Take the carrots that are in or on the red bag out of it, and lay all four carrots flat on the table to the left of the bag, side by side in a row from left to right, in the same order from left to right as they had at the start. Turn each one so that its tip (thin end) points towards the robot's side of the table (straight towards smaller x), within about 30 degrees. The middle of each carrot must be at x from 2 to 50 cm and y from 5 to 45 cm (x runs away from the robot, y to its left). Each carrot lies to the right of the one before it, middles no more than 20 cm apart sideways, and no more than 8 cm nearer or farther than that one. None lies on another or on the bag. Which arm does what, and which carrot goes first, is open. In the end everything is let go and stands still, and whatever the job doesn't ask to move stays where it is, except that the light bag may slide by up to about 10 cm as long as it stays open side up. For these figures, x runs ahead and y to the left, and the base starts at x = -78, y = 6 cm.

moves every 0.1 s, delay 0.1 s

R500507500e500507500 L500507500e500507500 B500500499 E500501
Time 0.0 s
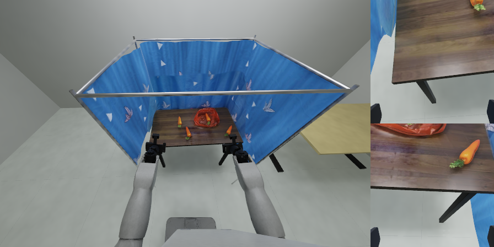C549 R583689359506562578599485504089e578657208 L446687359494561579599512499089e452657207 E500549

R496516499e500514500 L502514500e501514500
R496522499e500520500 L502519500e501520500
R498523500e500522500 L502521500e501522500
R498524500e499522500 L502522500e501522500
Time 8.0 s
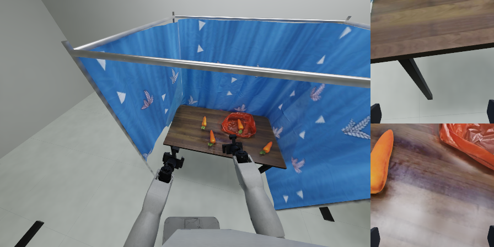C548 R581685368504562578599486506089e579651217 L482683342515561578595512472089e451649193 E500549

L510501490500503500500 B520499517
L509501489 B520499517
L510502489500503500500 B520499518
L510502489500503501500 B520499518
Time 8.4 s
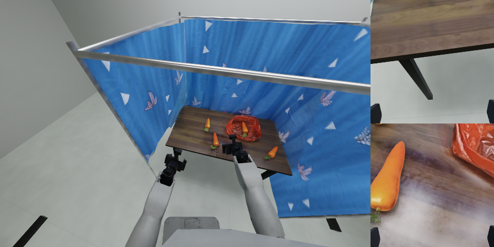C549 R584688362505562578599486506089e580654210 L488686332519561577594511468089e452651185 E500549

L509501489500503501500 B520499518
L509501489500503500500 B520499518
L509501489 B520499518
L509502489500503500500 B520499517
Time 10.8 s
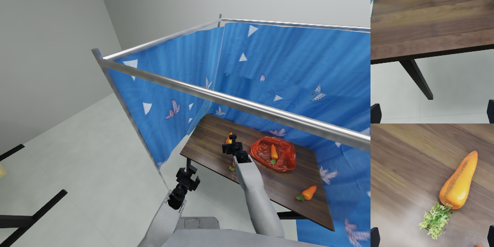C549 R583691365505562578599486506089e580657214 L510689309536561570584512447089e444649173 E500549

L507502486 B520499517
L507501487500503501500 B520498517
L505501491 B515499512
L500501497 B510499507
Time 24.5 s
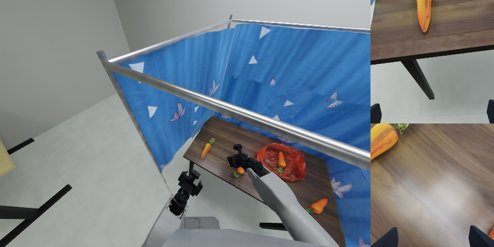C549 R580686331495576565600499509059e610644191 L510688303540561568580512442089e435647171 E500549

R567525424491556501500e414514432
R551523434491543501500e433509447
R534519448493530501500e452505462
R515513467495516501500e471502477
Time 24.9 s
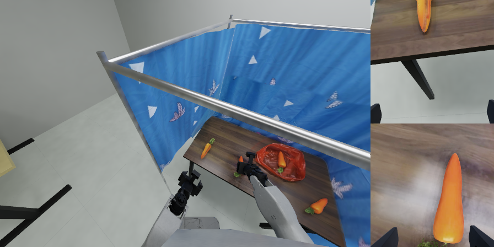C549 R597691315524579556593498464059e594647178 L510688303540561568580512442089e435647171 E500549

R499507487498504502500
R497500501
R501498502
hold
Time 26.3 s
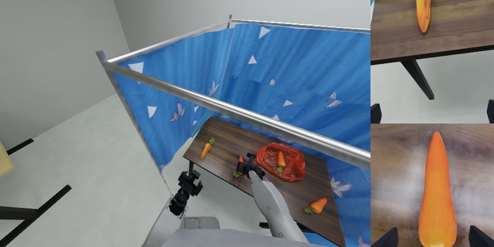C549 R599705325517588545593501463059e592651191 L510688303540561568580512442089e435647171 E500549

R513527522494501501500
R507523513495501501500
R502521508496500502500e517497517
R499516506497499502500e521495513
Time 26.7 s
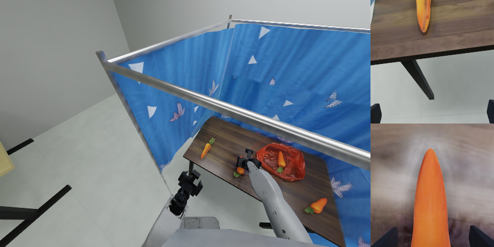C549 R601712330515590540592501461059e596652201 L510688303540561568580512442089e435647171 E500549

R506512505
R513505504
R504503502
R501503500
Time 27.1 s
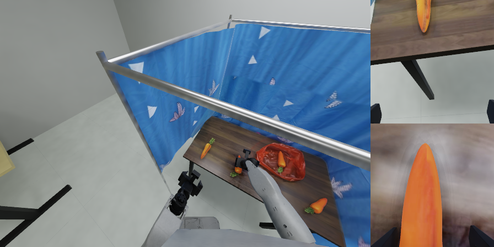C549 R602715332515591538593501463059e599651203 L510688303540561568580512442089e435647171 E500549

R501503499
R501503499
R501502499
R500502499
R500502499
hold
R500501500500500500460
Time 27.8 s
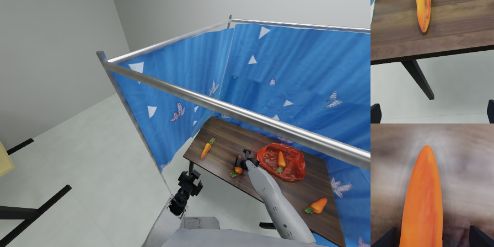C549 R603715331515591538593500463059e600651203 L510688303540561568580512442089e435647171 E500549

R500501500499500500460
R500501500500500500468
R499502500500500500479
R500502500499500500479
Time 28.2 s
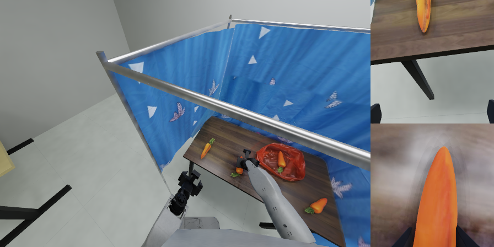C549 R603715331515591538593500463034e599651203 L510688303540561568580512442089e435647171 E500549

R500501500500500500479
R499493500
R499484500
R494465503500491500490
R489451505500483501490e546482503
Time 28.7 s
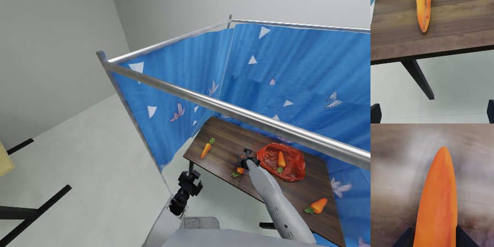C549 R601710331514592537594500466034e603649204 L510688303540561568580512442089e435647171 E500549

R486456509501472500490e582461515
R485463511501461498490e604440529
R479470512501450498490e614422546
R472473512501440498490e616406561
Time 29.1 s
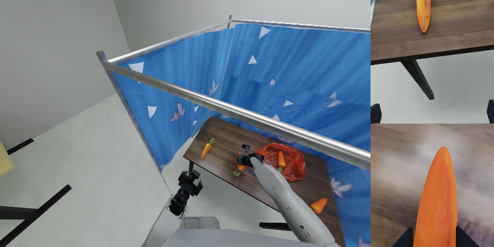C549 R596700334503591541599502490034e618642207 L510688303540561568580512442089e435647171 E500549

R470476511500431498490e612396574
R472479509500424497490e603390584
R476483506499417496490e590391589
R480487502498411495490e575397591
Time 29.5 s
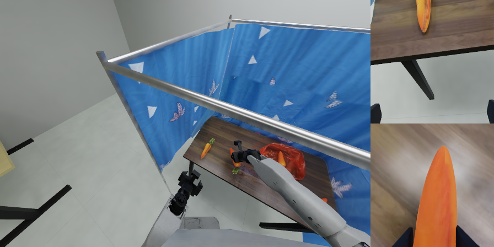C549 R582695341485588544596503527034e632631218 L510688303540561568580512442089e435647171 E500549

R485493497497405493490e559405591
R487497493496400492490e545414591
R496499488495407491490e537423581
R497501487495399489490e524432584
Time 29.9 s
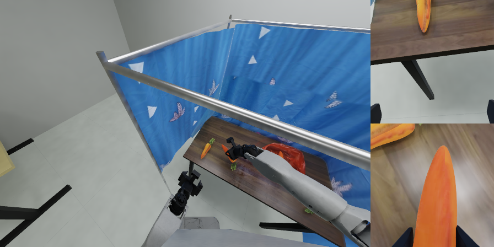C549 R572693346469586541580500560034e640620232 L510688303540561568580512442089e435647171 E500549

R497504487495392487490e511442588
R495506488495384486490e496452593
R493508488496378485490e481463597
R490512490497371483490e466474602 Le500503500
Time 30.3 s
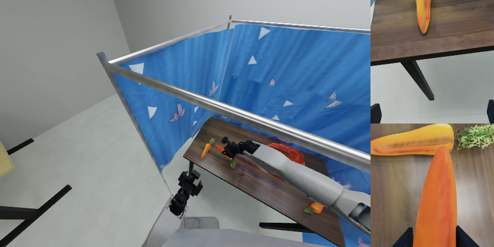C549 R566692348456584532556498583034e642615242 L510689303540561568580512441089e435647171 E500549

R488517492498367482490e451486606 L500498501e500507499
R486527494499365481490e435497608
R481535495500364480490e419504609 L500503500e500507500
R484546498501377480490e412513600 Le499508499
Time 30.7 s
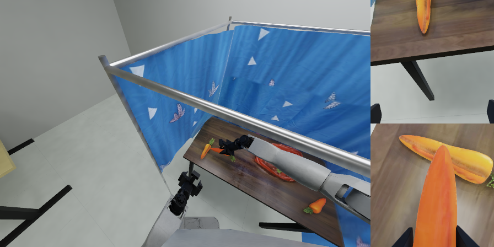C548 R562689345447585501489492599034e640605257 L514682300539562568581512443089e442639167 E500549

R488558503502393481490e409520588 L501498501e500511499
R495558503501414483490e418520571 L501502500e500510499
R499553502500434485490e430517554 L500504499
R503544502499453488490e445514538 L500502500
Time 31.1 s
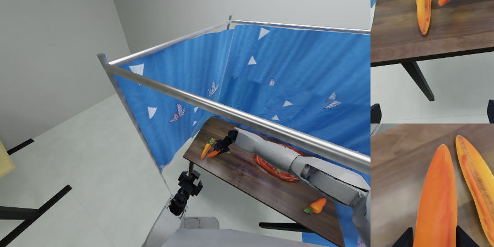C548 R559700345463590475434493574034e627607270 L514680300539561569581512443089e442638167 E500549

R501530506500472492490e461510525
R498514507500488497490e480506513
R496502504
R502501501
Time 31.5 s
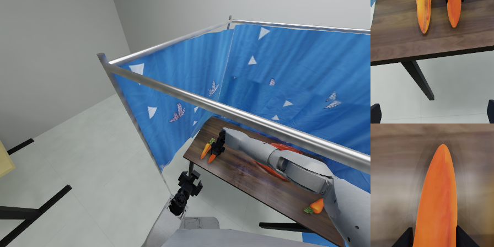C549 R554715349476591467418499557034e610618279 L509689303540561568580512442089e435647171 E500549

R503501500
R502501500
hold
hold
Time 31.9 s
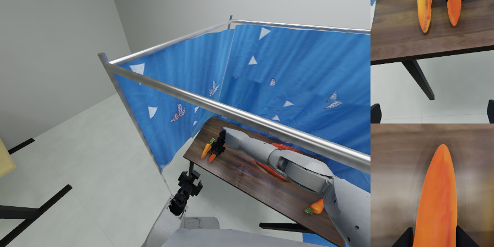C549 R555715349476591467418499557034e610617279 L509689303540561568580512442089e435647171 E500549

hold
R500501500500500500527
R500501500500500500527
R500501500500500500521
hold
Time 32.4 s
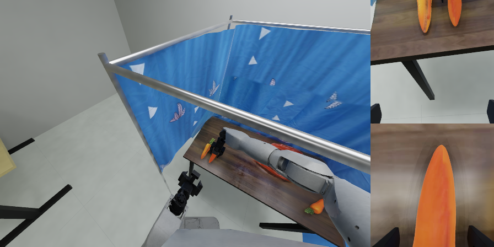C549 R555715349476591467418499557059e610617279 L509689303540561568580512442089e435647171 E500549

hold
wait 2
R500493500
R501485500
R510469499500507500500
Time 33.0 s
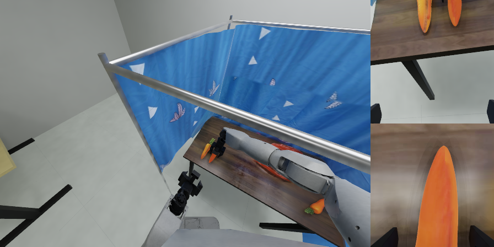C549 R556714348477591467418500557059e614616277 L509689303540561568580512442089e435647171 E500549

R519455500501513500500
R534458500501520499500
R534477500501517498500
R537485496500519499500
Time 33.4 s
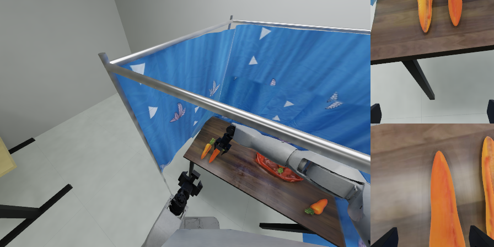C549 R572693349470592475434499575059e634606271 L515685301539561569581512443089e443643168 E500549

R524492492499515500500
R532492490499521500500
R543491493500530499500
R535494493500522500500
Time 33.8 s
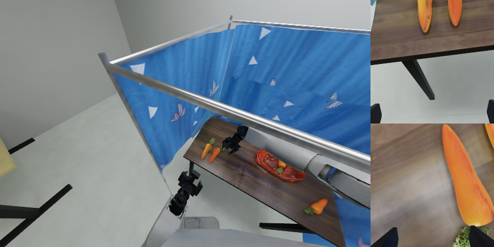C549 R579689347463591484457498590059e644602263 L515685301539561569581512443089e443643168 E500549

R546498491499523498500
R549496493500532498500
R551496489499536499500e529490457
R558498488498536498500e527489456
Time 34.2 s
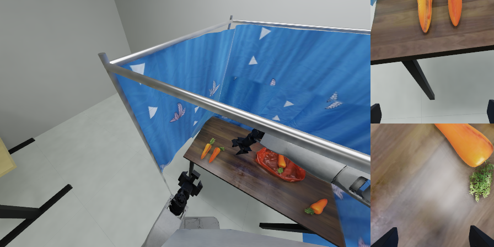C549 R601685346461592503504498600059e657597248 L515685301539561569581512443089e443643168 E500549

R559501487498539499500
R558503483498538499500
R556504483497536498500
R553504484497536499500
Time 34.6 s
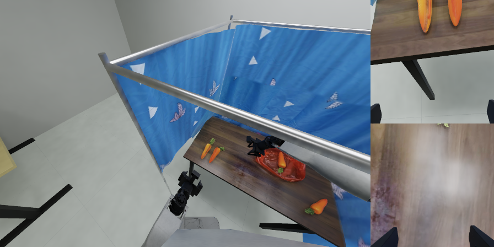C549 R625684343469592523557499582059e665591235 L515685301539561569581512443089e443643168 E500549

R552502487498536499500
R552503486497536499500
R553507484497535500500
R554509484497535500500
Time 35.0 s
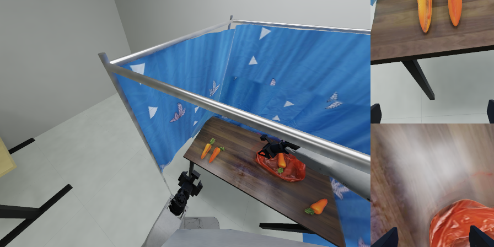C549 R645682341484592535591500542059e669586226 L515685301539561569581512443089e443643168 E500549

R556509485497535499500
R557509485497534500500
R558510485497534500500
R560511486497534500500e498509491
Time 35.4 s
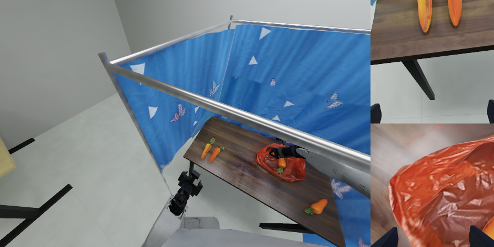C549 R666683338501593537600500498059e670585221 L515685301539561569581512443089e443643168 E500549

R554511488497530501500e496513495
R548513488498527501500
R530515489498519501500
R518512493499513501500
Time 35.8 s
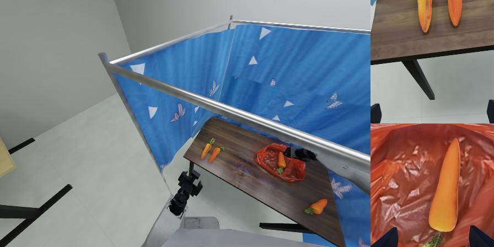C549 R687685335515594532592499461059e669588220 L515685301539561569581512443089e443643168 E500549

R508506498499506501500
R502503500
R499502500
R499502500
